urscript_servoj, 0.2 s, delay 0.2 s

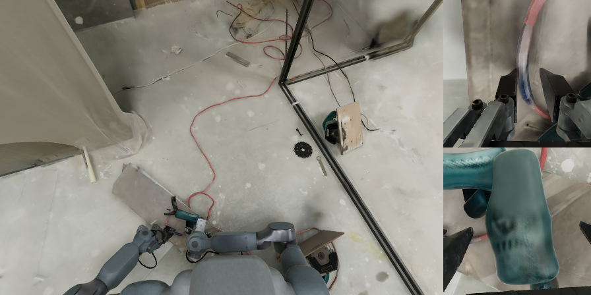R joints -28 85 -64 88 109 17 78, 282 136 116, 29 6 -96, -24 -96 -14, 101. L joints 72 -32 8 -94 -136 6 -31, 291 278 55, 24 -29 -93, 80 -48 36, 22. Camera 78 17 1524, 45 -1 -90, -3 -100 0
servoj([-0.4932, 1.4882, -1.1095, 1.5362, 1.9011, 0.2899, 1.3673]) # right
rq_move(1) # right
servoj([1.2614, -0.5664, 0.1370, -1.6362, -2.3799, 0.1055, -0.5420]) # left
rq_move(199) # left

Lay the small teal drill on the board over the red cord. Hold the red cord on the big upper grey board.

servoj([-0.4318, 1.3706, -1.0758, 1.7885, 1.9170, 0.2973, 1.5001]) # right
rq_move(0) # right
servoj([1.2930, -0.5102, 0.1168, -1.6928, -2.4133, 0.0913, -0.5408]) # left
rq_move(185) # left
